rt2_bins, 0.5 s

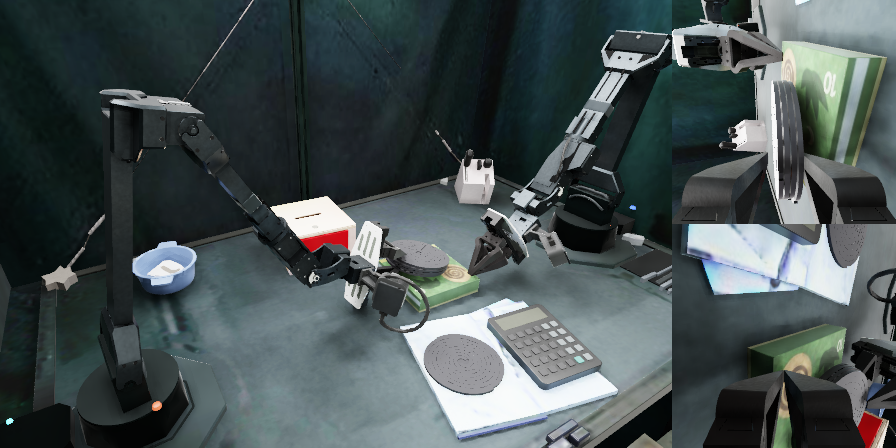R -8 -134 39, -2 77 -64, -2 64 77, 0. L 57 -6 64, 11 -95 -30, -3 29 -96, 26. Camera -478 415 509, 77 -42 -48, -48 -88 -1

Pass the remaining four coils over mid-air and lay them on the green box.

0 129 129 129 131 128 128 255 128 132 121 176 134 129 65
